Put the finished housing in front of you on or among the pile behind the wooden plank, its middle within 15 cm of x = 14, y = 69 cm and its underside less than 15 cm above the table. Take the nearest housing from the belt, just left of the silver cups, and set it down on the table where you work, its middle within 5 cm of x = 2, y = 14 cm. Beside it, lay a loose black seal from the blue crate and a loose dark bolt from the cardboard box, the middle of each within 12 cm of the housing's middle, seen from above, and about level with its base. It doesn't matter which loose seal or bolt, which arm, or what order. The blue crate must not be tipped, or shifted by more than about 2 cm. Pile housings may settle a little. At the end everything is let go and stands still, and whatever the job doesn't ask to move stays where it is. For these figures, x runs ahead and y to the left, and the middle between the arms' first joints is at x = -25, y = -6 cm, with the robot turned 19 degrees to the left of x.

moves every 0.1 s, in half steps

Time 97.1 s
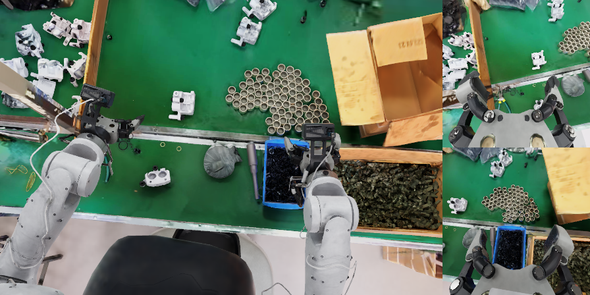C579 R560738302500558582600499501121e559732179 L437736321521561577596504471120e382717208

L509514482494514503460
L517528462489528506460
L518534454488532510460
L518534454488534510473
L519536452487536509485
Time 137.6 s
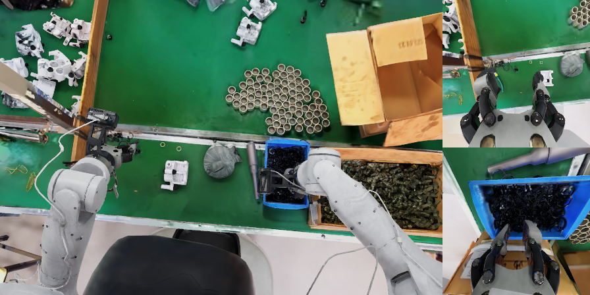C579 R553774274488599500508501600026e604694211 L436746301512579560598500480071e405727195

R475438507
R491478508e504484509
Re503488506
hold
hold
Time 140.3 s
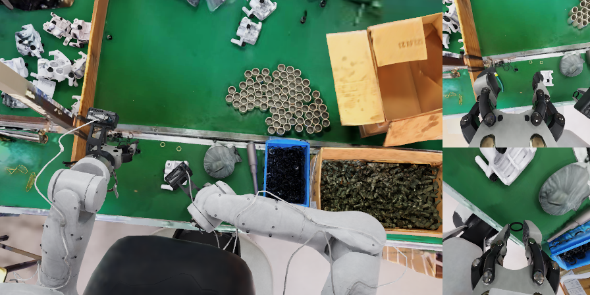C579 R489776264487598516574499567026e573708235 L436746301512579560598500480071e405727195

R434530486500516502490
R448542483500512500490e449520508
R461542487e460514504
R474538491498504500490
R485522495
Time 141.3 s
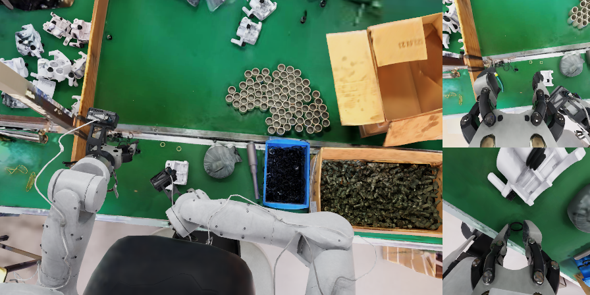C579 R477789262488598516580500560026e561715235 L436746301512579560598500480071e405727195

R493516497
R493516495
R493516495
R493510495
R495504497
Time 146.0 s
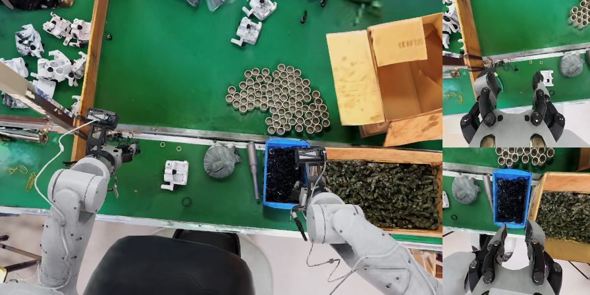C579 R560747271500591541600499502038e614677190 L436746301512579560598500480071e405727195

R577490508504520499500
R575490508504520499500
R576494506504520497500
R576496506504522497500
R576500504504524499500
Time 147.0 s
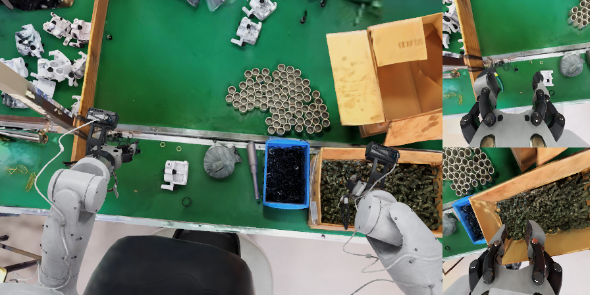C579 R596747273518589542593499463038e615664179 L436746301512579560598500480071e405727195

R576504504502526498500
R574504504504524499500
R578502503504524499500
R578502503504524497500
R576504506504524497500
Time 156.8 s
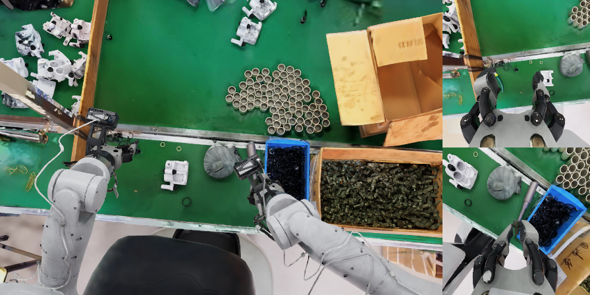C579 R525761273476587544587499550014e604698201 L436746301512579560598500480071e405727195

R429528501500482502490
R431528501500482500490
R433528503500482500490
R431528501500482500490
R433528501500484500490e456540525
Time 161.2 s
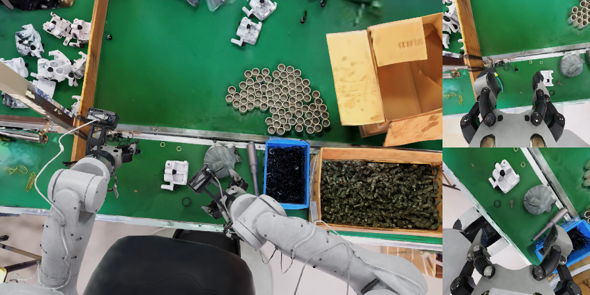C579 R500758268463586534568500574118e593709212 L436746301512579560598500480071e405727195

R502496502
hold
hold
hold
hold
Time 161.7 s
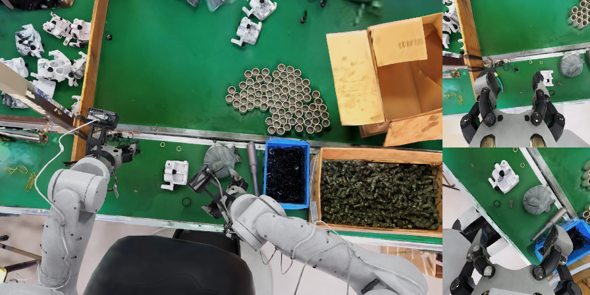C579 R500758268463586534568499574119e593709212 L436746301512579560598500480071e405727195

hold
hold
hold
hold
hold
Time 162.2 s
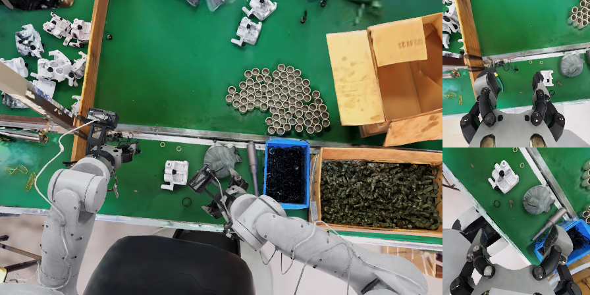C579 R500758268463586535568499573119e593709212 L436746301512579560598500480071e405727195

hold
hold
hold
hold
hold
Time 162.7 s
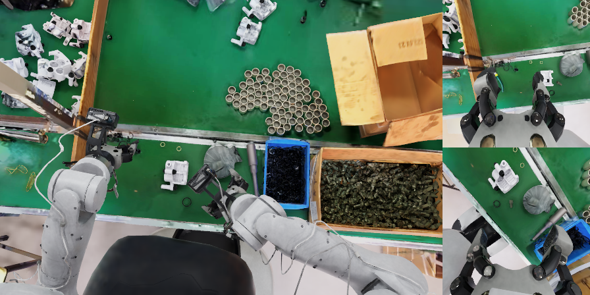C579 R500758268463586535568499573119e593709212 L436746301512579560598500480071e405727195

done
